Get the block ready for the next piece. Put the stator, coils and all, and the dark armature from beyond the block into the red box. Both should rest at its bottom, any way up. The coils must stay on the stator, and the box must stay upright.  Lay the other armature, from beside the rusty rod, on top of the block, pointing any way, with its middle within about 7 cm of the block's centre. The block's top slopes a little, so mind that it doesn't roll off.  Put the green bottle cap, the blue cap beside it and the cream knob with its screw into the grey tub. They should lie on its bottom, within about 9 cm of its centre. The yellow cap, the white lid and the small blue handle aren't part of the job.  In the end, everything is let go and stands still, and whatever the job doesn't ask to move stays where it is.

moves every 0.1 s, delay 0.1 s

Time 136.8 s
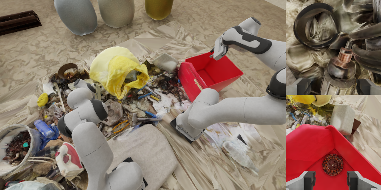C564 R632665417467594512535500594043e635589295 L405755367539592497475514596060e432635286

L504510506
L504509506
L503509506
L503507506
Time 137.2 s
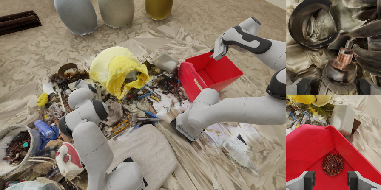C564 R632665417467594512535500594043e635589295 L406757367539592497475514596060e433636286

L502506506
L502504506
L501504506
L501503506
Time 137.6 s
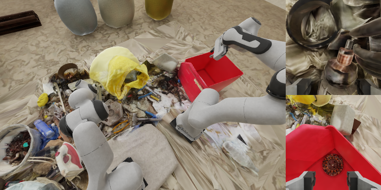C564 R632665417467594512535500594043e635589295 L406757367539592497475514596060e433637286

L501503506
L501503505
L500502503
hold
